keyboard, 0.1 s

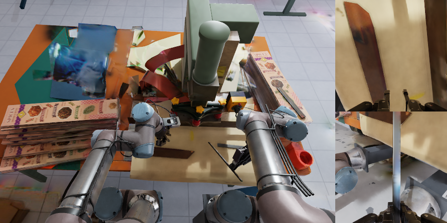R 291 864 276, -61 60 -51, 67 74 7, 13. L 11 917 441, 32 94 12, 26 -21 94, 22. Camera 1043, 1 84 54, 100 -1 0

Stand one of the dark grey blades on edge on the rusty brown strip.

R> x13 L> d1 x1
